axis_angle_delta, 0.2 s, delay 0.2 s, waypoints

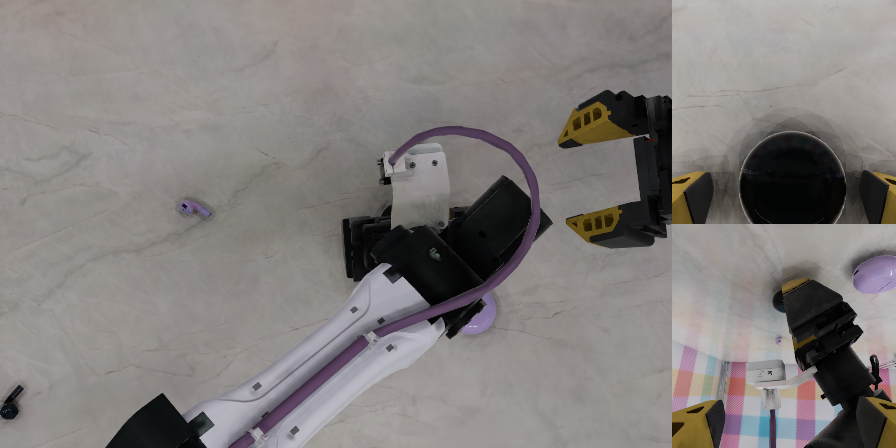R 389 -233 144, 10 74 -67, -99 7 -7, 69. L 396 -93 15, 54 5 -84, 3 -100 -5, 75. Camera 180 -3 780, 28 -3 -96, -10 -100 0

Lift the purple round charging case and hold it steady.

right position: -1.6 -1.3 -1.3; rotation: -0.27 -0.58 0.77 35.3; gripper: 7.0
left position: -0.1 0.1 2.5; rotation: -0.53 0.32 -0.79 1.0; gripper: 7.5
